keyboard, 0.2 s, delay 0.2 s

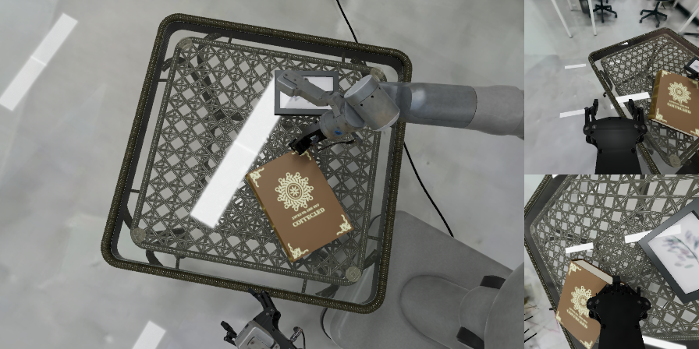R 74 895 254, -46 89 -3, 58 33 75, 0. L -36 794 -95, -63 59 51, 63 0 77, 69. Camera 937, 0 98 20, 100 0 0

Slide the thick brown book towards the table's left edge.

R> d7 s7
